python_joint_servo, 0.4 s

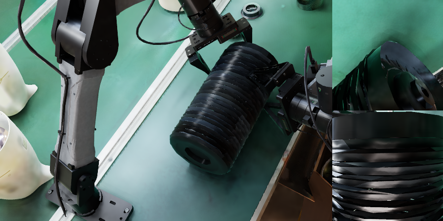R joints 54 136 86 34 -17 80, 339 144 88, 31 91 -26, 1 -27 -96, 98. L joints -12 124 105 -70 26 -53, 397 244 83, -8 -43 -90, 68 -69 27, 98. Camera -114 -41 706, 43 45 -78, 48 -85 -22
right.servo_j([0.936, 2.367, 1.499, 0.596, -0.294, 1.399])
right.gripper.move(0.098)
left.servo_j([-0.202, 2.166, 1.832, -1.230, 0.454, -0.928])
left.gripper.move(0.098)

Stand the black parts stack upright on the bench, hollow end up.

right.servo_j([0.982, 2.307, 1.476, 0.690, -0.291, 1.277])
left.servo_j([-0.244, 2.022, 1.768, -1.197, 0.570, -0.961])
